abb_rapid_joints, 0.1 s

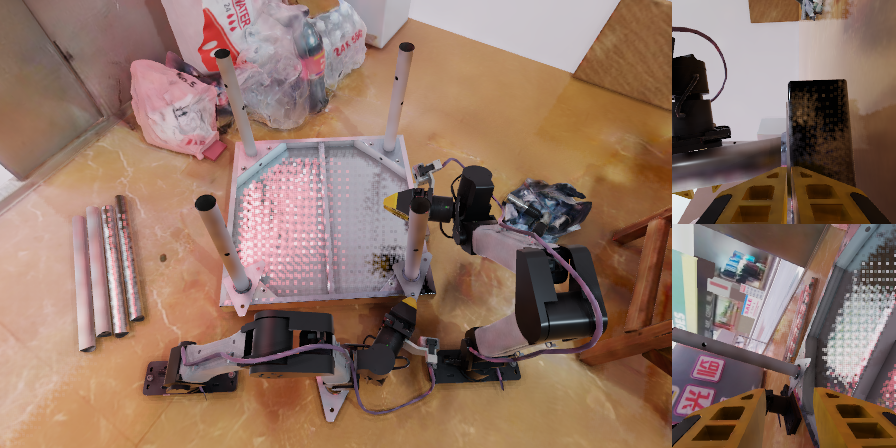R joints 3 85 37 31 -74 51, 311 -134 215, 21 97 -8, 36 -16 -92, 27. L joints -91 138 60 79 -57 91, 130 -179 80, 83 -56 1, 1 0 -100, 2. Camera -145 4 900, 51 -2 -86, -4 -100 0
T_ROB_R: MoveAbsJ [3.3,85.2,37.0,31.3,-73.6,50.8], vmax, fine, tool0;
T_ROB_R: g_MoveTo 27.0;
T_ROB_L: MoveAbsJ [-91.2,138.2,59.5,79.0,-56.9,90.7], vmax, fine, tool0;
T_ROB_L: g_MoveTo 1.9;

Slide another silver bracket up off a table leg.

T_ROB_L: MoveAbsJ [-91.4,128.8,55.7,77.6,-56.4,93.0], vmax, fine, tool0;
T_ROB_L: g_MoveTo 0.0;
